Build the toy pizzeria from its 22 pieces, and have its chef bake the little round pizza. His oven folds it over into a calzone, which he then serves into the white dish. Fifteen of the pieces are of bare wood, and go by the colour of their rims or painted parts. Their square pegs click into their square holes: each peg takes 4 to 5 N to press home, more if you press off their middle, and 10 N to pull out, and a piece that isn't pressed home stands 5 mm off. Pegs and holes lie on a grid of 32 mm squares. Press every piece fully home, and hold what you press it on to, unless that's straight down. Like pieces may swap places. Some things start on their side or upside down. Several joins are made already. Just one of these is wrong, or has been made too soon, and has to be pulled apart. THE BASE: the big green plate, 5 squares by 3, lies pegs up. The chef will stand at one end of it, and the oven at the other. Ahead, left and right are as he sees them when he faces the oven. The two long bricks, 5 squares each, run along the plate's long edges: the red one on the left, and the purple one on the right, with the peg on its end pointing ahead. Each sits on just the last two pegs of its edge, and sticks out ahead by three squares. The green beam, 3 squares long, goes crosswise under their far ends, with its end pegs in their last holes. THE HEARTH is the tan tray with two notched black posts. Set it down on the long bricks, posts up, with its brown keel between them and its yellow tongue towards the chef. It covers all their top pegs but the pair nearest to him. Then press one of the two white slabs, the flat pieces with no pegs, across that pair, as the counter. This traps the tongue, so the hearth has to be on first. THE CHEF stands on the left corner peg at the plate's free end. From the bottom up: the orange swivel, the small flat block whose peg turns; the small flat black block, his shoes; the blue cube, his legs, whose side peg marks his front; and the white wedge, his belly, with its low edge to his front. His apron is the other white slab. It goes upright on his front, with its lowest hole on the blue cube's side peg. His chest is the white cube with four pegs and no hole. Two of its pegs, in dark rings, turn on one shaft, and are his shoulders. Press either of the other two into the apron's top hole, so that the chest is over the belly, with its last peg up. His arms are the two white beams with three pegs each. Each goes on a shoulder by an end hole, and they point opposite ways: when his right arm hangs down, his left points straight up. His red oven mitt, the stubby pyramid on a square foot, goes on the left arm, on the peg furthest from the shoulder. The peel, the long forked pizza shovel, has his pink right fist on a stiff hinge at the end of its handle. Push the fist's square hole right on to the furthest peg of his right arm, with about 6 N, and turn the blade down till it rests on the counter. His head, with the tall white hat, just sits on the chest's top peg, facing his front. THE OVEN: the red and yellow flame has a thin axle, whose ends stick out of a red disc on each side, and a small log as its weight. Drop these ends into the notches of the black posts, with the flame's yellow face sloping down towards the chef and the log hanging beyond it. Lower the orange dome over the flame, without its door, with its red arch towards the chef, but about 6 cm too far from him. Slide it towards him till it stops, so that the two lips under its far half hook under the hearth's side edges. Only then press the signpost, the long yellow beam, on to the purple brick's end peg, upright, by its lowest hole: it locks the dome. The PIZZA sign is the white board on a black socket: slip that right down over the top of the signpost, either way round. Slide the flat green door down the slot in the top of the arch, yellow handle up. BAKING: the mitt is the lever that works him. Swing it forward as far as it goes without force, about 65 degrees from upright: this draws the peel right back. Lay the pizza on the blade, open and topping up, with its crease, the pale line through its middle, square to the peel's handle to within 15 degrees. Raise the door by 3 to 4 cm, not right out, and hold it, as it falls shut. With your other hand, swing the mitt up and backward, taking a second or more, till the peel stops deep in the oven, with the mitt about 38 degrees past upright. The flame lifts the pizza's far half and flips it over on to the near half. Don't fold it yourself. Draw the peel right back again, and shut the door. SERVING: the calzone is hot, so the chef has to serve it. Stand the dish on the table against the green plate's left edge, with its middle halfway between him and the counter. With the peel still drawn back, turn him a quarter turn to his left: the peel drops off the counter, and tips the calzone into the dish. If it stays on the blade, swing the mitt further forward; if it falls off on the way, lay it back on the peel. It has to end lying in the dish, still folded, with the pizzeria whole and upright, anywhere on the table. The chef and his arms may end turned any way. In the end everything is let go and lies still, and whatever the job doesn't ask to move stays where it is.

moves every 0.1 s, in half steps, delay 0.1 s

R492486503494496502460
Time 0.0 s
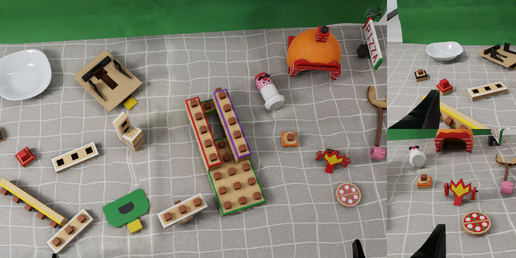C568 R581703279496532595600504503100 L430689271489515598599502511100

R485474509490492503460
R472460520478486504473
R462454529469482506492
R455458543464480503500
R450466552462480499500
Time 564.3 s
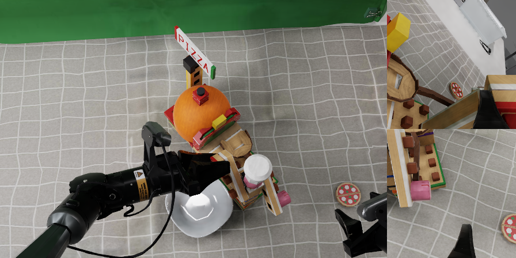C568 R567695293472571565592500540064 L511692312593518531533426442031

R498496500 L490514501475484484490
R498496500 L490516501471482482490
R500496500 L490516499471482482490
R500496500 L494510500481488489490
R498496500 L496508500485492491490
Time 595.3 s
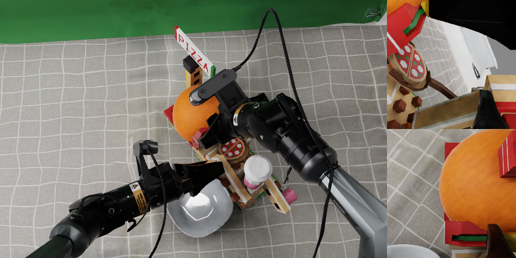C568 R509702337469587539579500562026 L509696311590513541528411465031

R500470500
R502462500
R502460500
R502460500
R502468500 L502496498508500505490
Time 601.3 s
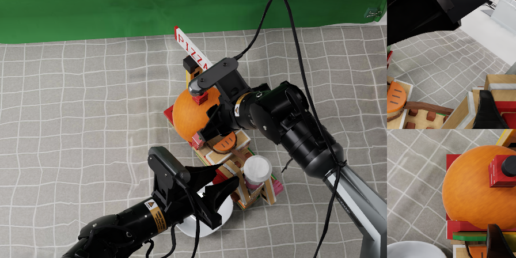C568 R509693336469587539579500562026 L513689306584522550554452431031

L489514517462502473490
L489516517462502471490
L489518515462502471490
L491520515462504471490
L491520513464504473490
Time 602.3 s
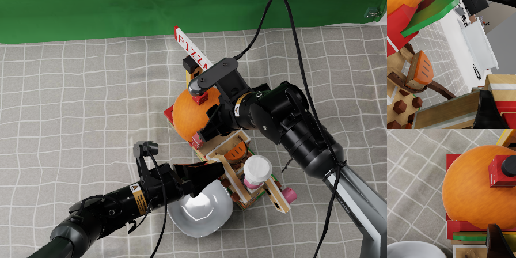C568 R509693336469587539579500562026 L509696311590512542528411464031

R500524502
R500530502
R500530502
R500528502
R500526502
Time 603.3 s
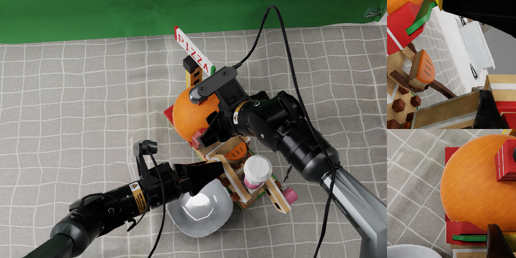C568 R509700336469587540579500561026 L509696311591511541527410466031

R500514500
R500510502
R500510502
R500510500
R500508500
R500508502
R500510502
R500510500
R500508500
R500510500
R500510500
R500510502
R500510500498500500527
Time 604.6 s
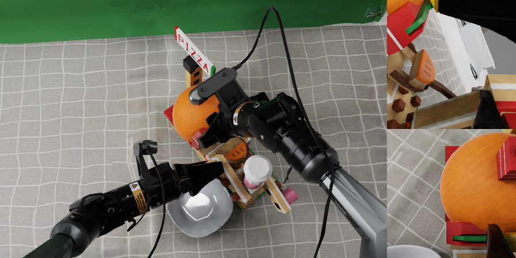C568 R509700336469586540579500561026 L509696312591511541527410466031

R500508500498500500527
R502510500498500500518
R502510500
R502510498
R504512498
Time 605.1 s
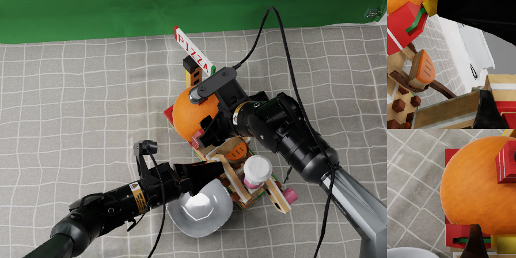C568 R509700337469586540579500561052 L509696312591511541527410466031

R504512498
R511494491
R517476481
R528454476
R538440475
R533456482
R545458485498502500500 L498500498500494500490
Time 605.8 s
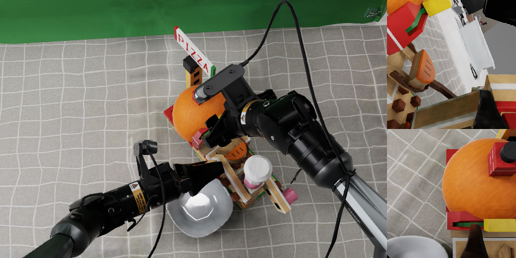C568 R511692334468586541579500562052 L509696312591511541527410466031

R559460482498504502500 L498500494500490500490
R568460479 L497500492500486502490
R574466473496504502500 L497500490500482502490
R577474466496504502500 L495500488500478502490
R575480463498504504500 L495500486500476500490
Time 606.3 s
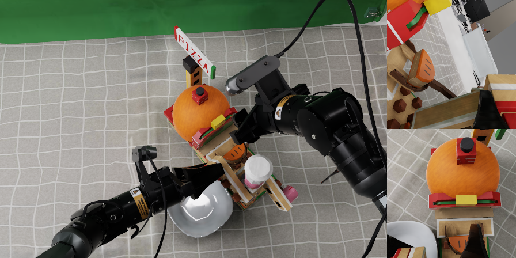C568 R525680330467583544581500559052 L509696310587512548530410468031

R577488460498504504500 L495500486500474500490
R577494458500504504500 L495500486500474502490
R575496457500504504500 L495500486500474502490
R571498455504506504500 L493500485500474502490
R570502451504506504500 L493502485500474500490
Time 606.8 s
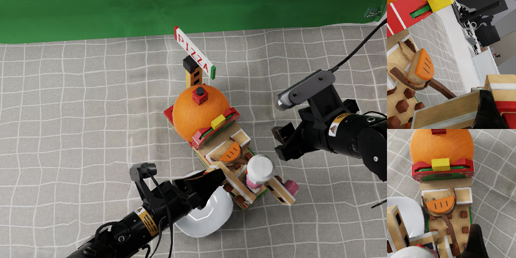C568 R540675322466581547583502556052 L509696307577512562535410473031

R568506451504508506500 L493502485500476502490
R564512447506508506500 L495500488500480502490
R562516442506508504500 L495500490500484502490
R558518442506508504500 L495502492500486500490
R554528442508510505500 L494502494500490500490
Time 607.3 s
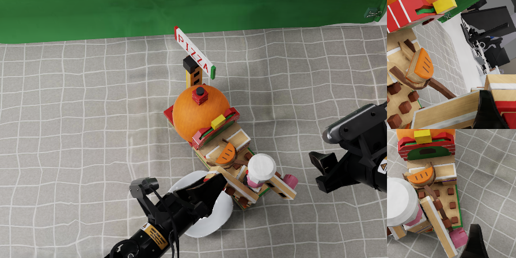C568 R554676310467577554586502550052 L509696305569512572539411478031

R548538441508510505500 L494502496
R546542443508510505500 L494500496
R538548451506508502500 L492500495
R527550462506508502500 L494502496
R520548471504506502500 L494502496
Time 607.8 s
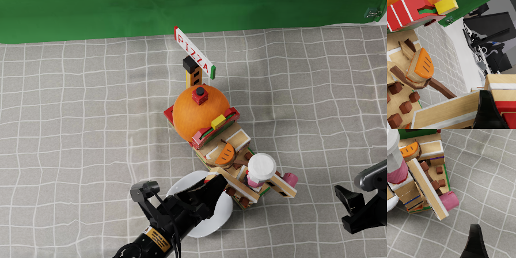C568 R563684298469573562590500544052 L509696305567512573539411479031

R518542479504506502500 L494502496
R513534483 L494502498
R509530487 L494500496
R507528490500502502500 L494500498
R505526492 L494502498
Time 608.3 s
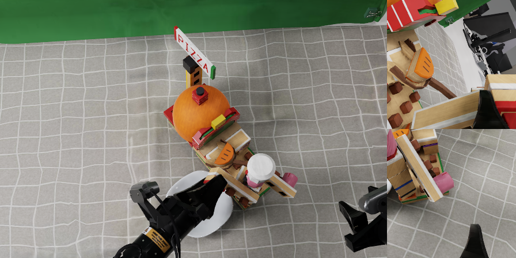C568 R566690295471571564591499542052 L509696305567512573540411479031

R504524494 L496500498
R504522494498502502500 L496500498
R504524494 L496502498
R502520494 L496502498
R500514496 L496500498
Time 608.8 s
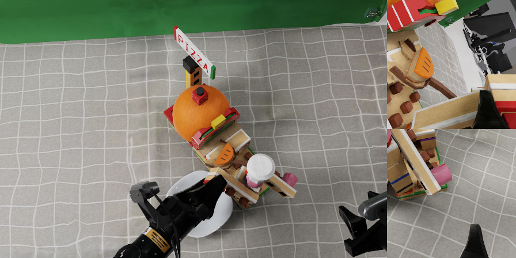C568 R567693294471570565591499541052 L509696305567512573540411479031

R500510498 L496500498
R500508498 L496500498
R500508498 L496500498
R500508498 L496500498
R500508498 L496500498
R500508498
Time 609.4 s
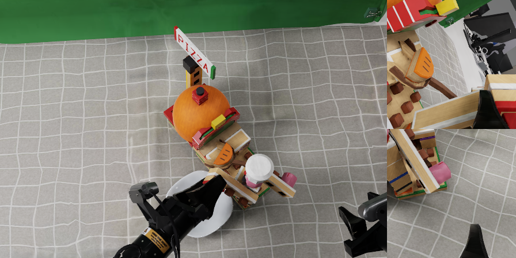C568 R567693294471570565591499541052 L508696305567512574540411479031

R500508498
R500508498
R498508498
R498508496
R498508498
R500508498
R500508498 L500500500500500500528
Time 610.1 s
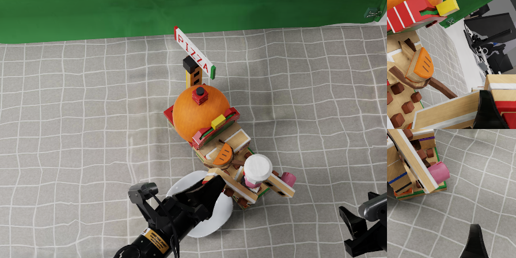C568 R567693294471570566591499541052 L508696305567512574540411479031

R500508498 L500500500500500500528
R500510498 L500500500500500500518
R498508498
R498508496
R500508498
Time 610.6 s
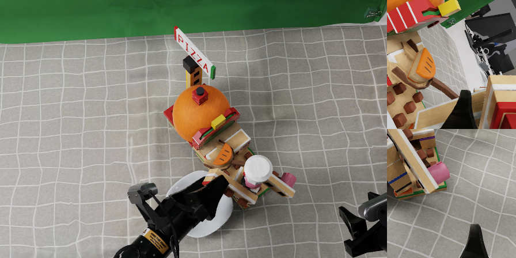C568 R567693294471570566591499541052 L508696305566512574541411479058

R500508498
R484492497494498502521 L487496483
R468476496490492503521 L472494466
R457456491484490503509 L461490457
R453444487480490501500 L457486455500500500500
R461456487480492499500 L462486465
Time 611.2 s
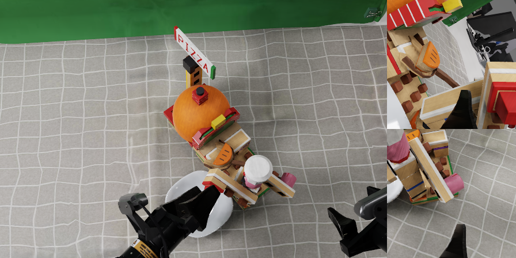C568 R562686293467570563589501545072 L503696299566513574541411479058

R469460486480498497500 L450484472503494508500
R473458486480500495500 L435484479503490518500
R477456488482504495500 L431486481504488524500
R481452491482510493500 L422498494502484530500
R482450493482516493500 L416506502501480536500
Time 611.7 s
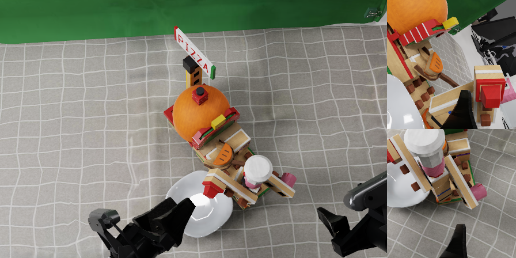C568 R553672290466576556588505547072 L490691294560516578551417478058

R490466495486514493500 L438508503500486530500
R492476503488522493500 L437514507500486534500
R487482509489526491500 L431516511497484538500
R477490518491534491500 L423518516497484544500
R474502526493538491500 L422518520494484548500
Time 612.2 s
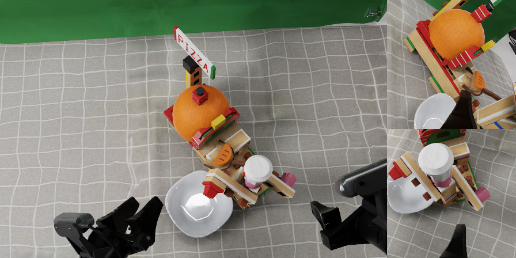C568 R549664290475580555594505535072 L474693295544530585573433486058

R461520533497538490500 L424514519493488548500
R453530535501538490500 L425510515493490548500
R440534532509534491500 L425510505489494547500
R434530529515532493500 L428508497487498547500
R456518521512524495500 L452504496490500531500
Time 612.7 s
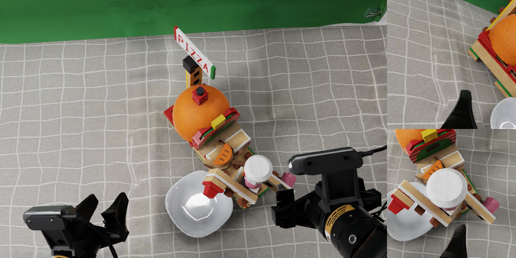C568 R538669295490580559599501515072 L460697297527546585590458494058

R453514515516520497500 L457502489488504531500
R445512510518516499500 L455498485488508533500
R453512509516514499500 L461496487490508529500
R471518518512512499500 L465496479488514527500
R484522525508508497500 L468494476486516525500
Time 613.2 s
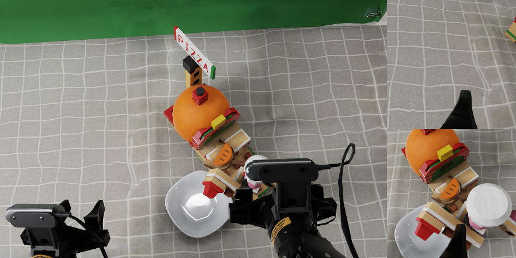C568 R526672297496573569600502504072 L449698294517559579598480493058

R490522523506506496500 L476492476488516523500
R497518518502504496500 L484490475491516519500
R501514512500504494500 L488488477493516516500
R505512508500504494500 L489488479493516514500
R506512506500502494500 L493486481495514512500
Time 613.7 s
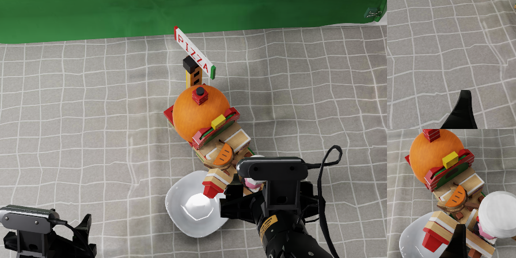C568 R524673299496571570600502504072 L445697289517567572598494483058

R506510506500502494500 L495488486495512508500
R506510506500502494500 L497488486495510508500
R506510506500504494500 L499486486497512508500
R506510506500504494500 L499486486497512508500
R506510506500504494500 L499488490498510506500
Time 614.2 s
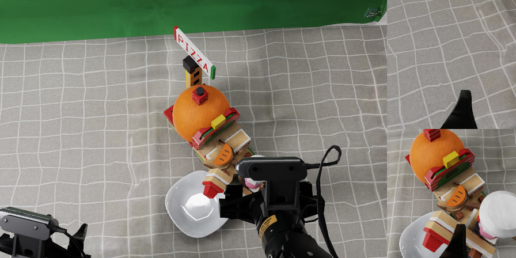C568 R524673299496571570600503504072 L444696285518570569597500474058

R506510506500504494500 L500490494
R506510506500502494500 L502490498
R506510506500502494500 L502490500
R506510506500502494500 L502490502
R506510506500504494500 L500492502
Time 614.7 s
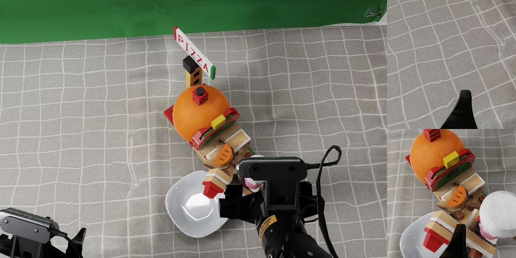C568 R524673299496571570600503504072 L444696285519571567596501472058

R508510507501504492500 L500492502
R506508506500502494500 L502492502
R506508506500502494500 L502492500
R508508505500502494500 L502492502
R506508504500502494500 L500492502
R506508504500502494500 L500492502
R506506504 L500492502
R506506504 L502492500
R506506504 L502492500
R506506504 L502494500
R506506504 L500494500
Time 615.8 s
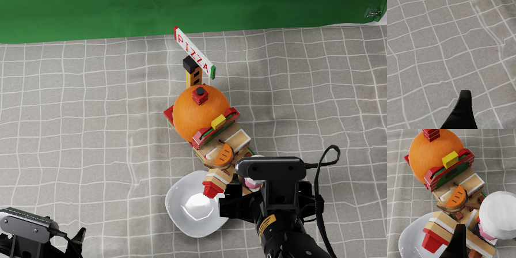C568 R524674300496571570600502503072 L444696285519571567596501472058

R506506504 L500494502
R506506502 L502494502
R504504500 L502494502
R504502500 L500494500
R504502500 L500496500
L500494500
L500494500
L500494502
L502494502
R503512510500504498500 L502494500
R503522518 L500496500
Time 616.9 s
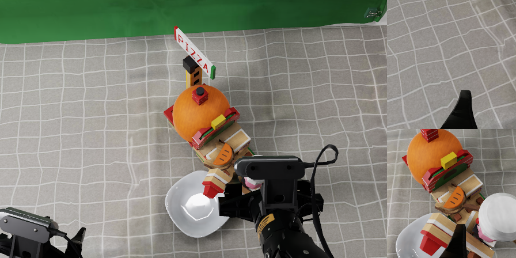C568 R524674300497571570600501503072 L444695285519571568596501472058

R503520516 L500496502
R499518516 L500496502
R493514518 L500496500
R493510516 L500496500
R493510514 L500496502
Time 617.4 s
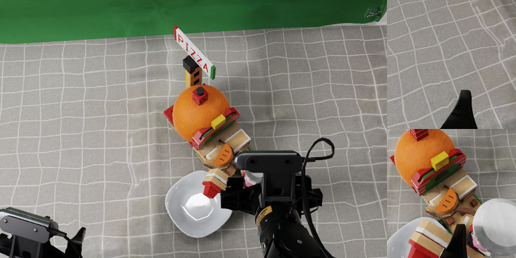C568 R526679304501571570600498501072 L444695285519571568596501472058

R493510512 L500496500
R493512514 L500496500
R491508511 L500496502
R491508509 L500496502
R493506508 L500496500
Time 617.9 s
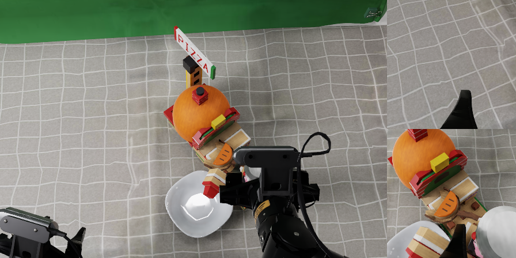C568 R526681306501571570600498501072 L444695285519571568596501472058

R494504506 L500496500
R494502504 L500496502
R494500502502498504460 L500496502
R494498502504498504460 L500496500
R494498502502500504476 L500496500
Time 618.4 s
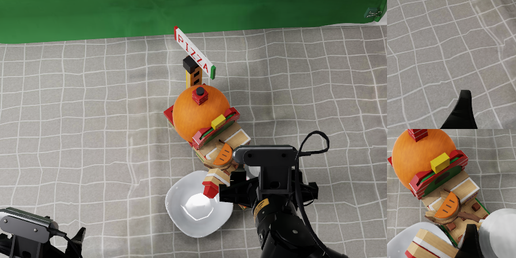C568 R526682307501571570600498501051 L444695285519571568596501472058

R494496502502500504487 L500496502
R494496500502498504487 L500496502
R494496500502498504487 L500496500
R494496500 L500496500
R494496500 L500496500
R494496500 L500496502
R494498500 L500496502
R496498500 L500496500
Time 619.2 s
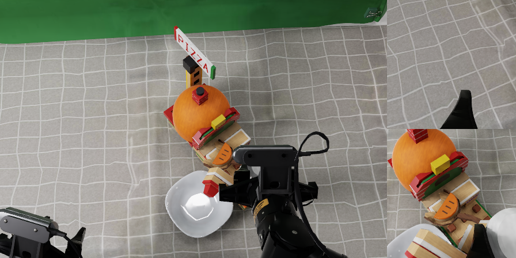C568 R525682307501570571600498501046 L444695285519571568596501472058

R496498500 L500496500
R496498500 L500496500
R496498500
R496498500
R496498498
R496498498
R496498500
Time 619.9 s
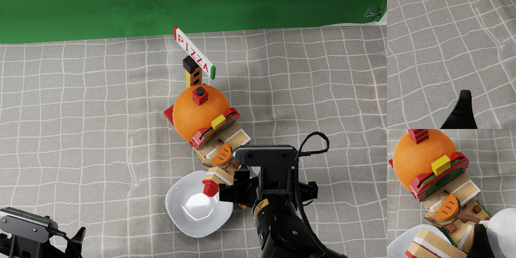C568 R525682307500570571600498501046 L444695285520571568596500472058

hold
R496498500
R496498500500492502490
R496498498500486502490
R494498498500474500490
R492498497500466500490
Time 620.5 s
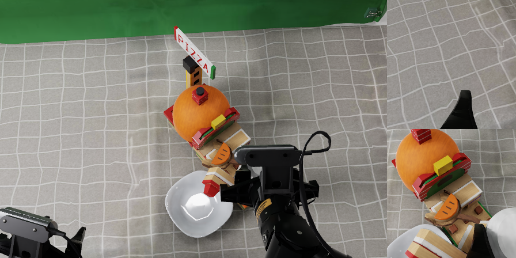C568 R525682307496570571600499507046 L444695285520571568596500472058

R492498497500460500490
R492498495500460500490
R492498495500460500490
R492498495500460500490
R492498495500460500490
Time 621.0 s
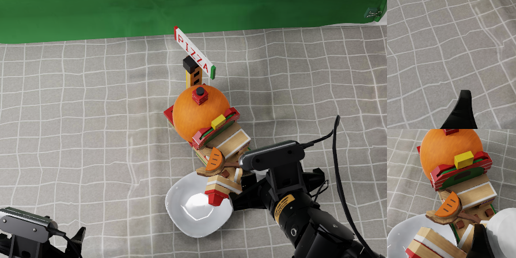C568 R525682307477570568594499533046 L444695285520571568596500472058

R490498493500460500490
R492498493500460500490
R492498493500458500490
R492498493500458500490
R492498493500460500490
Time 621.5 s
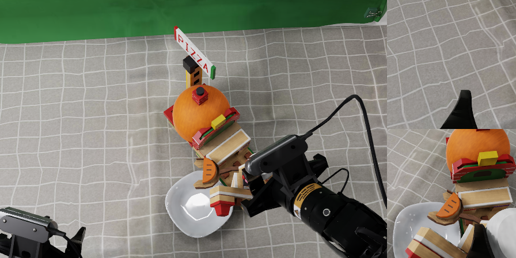C568 R525682307460570558582499557046 L444695285520571568596500472058

R492498493500460500490
R493498491500460500490
R491500491500458500490
R491500491500458500490
R489498491500458500490
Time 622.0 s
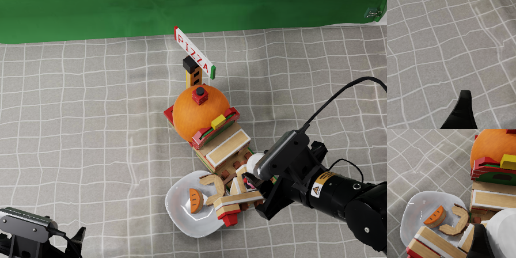C568 R525682307446570546564499577046 L444695285520571568596500472058

R489498491498456500490
R489498491498456500490
R489498489498456500490
R491498489498462500490
R491498489498468500490
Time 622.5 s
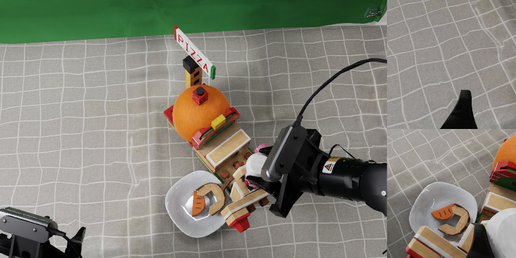C568 R524682307436571531542499591046 L444695285520571568596500472058

R491498491498478502490
R493498491498486502490
R493498491498492502490
R493498491496494502490
R492498493496494502490
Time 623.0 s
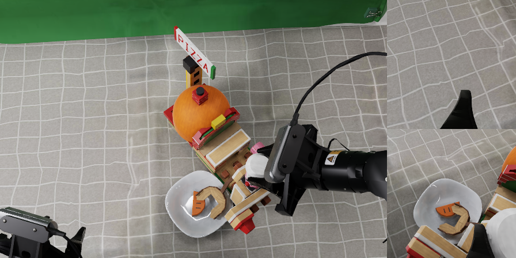C568 R524682307435571527536498593046 L444695285520571568596500472058

R493498491496494502490
R492498493496494502490
R492498493496496502490
R492498493498496502490
R492498493498494502490
R494498494498494502490
R494498494496496502490
R493498491496494502490
R493498491496494502527
R493498491496494502527
R492498493498496504518
R494496496
R494496496
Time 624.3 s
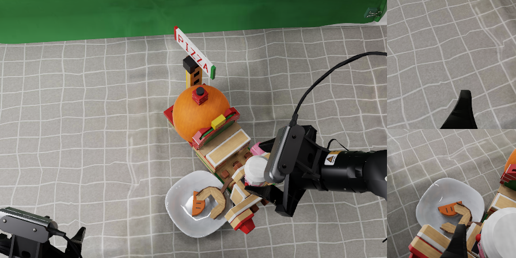C568 R524682306434571526535499594072 L444695285520571568596500472058

R494498496
R496498496
R509486491
R521472487
R534458480
R542446477500498502500
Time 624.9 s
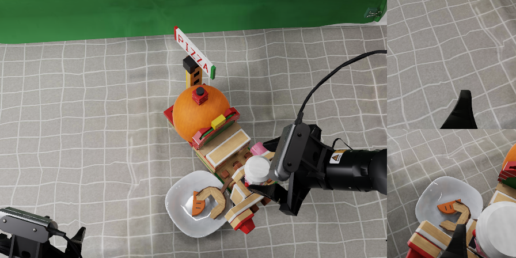C568 R526681306434571526536500593072 L444695285520571568596500472058

R552464478500510500500
R557488482500522498500
R563512485498534498500
R567526487496540498500
R569530489498544498500
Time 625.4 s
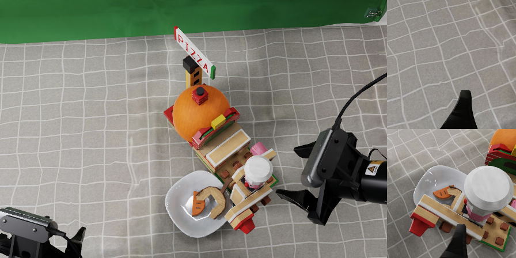C568 R539678302440572534550501586072 L444695285520571568596500472058

R571530487500544500500
R571532485502544500500
R571534483502544500500
R570536481504544500500
R563534483504540500500
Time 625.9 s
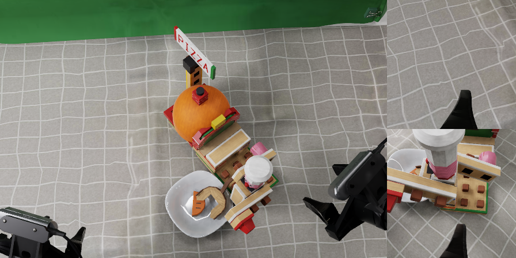C568 R554686298454573551575501566072 L444695285520571568596500472058

R547524487504530500500
R537518489504524500500
R533516488504522500500
R531516488504520500500
R527514490502518500500
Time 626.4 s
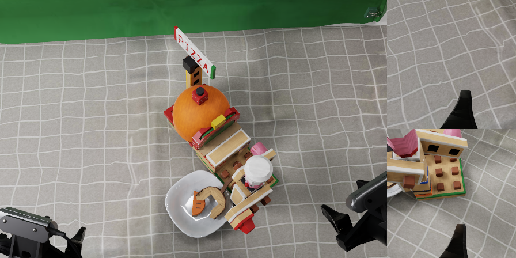C568 R562691295464572560586501551072 L444695285520571568596500472058

R523510494502514500500
R518506495504512500500
R517506493504510500500
R517506493504510500500
R517508493502510500500
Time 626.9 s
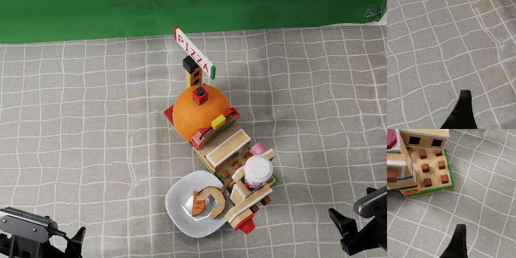C568 R565694294469571563590501544072 L444695285520571568596500472058

R512506495502508500500
R508502499
R504498500
R502498500
hold
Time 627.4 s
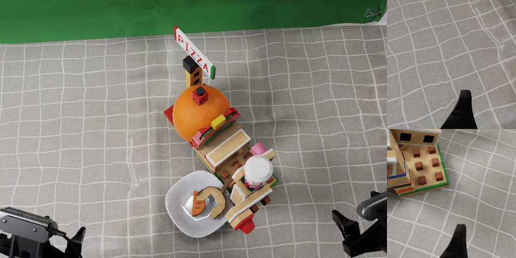C568 R567695293471571564591501541072 L444695285520571568596500472058

hold
hold
hold
hold
hold
hold
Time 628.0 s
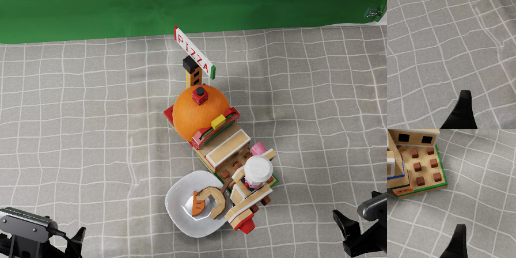C568 R567694293471571565592500540072 L444695285520571568596500472058

hold
hold
hold
hold
hold
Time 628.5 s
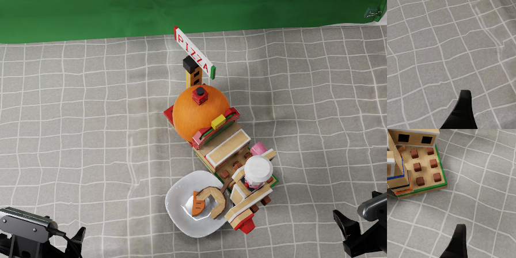C568 R567694293471571565592500540072 L444695285520571568596500472058

hold
hold
hold
hold
hold
